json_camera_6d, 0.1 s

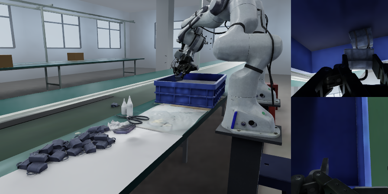R 306 -276 1751, -20 96 -21, -90 -10 43, 88. L 219 -130 1392, -37 78 -51, 80 -1 -60, 40. Camera 335, 0 -98 -22
{"right": {"position": [0.306, -0.276, 1.751], "rotation": [-0.391, -0.279, -0.877, -0.897, -0.096, 0.431], "gripper": 0.088}, "left": {"position": [0.219, -0.130, 1.392], "rotation": [0.474, 0.629, 0.616, 0.800, -0.014, -0.600], "gripper": 0.040}}

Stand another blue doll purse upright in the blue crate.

{"right": {"position": [0.306, -0.276, 1.751], "rotation": [-0.391, -0.277, -0.877, -0.897, -0.097, 0.431], "gripper": 0.088}, "left": {"position": [0.230, -0.107, 1.388], "rotation": [0.307, 0.647, 0.698, 0.887, 0.072, -0.456], "gripper": 0.000}}
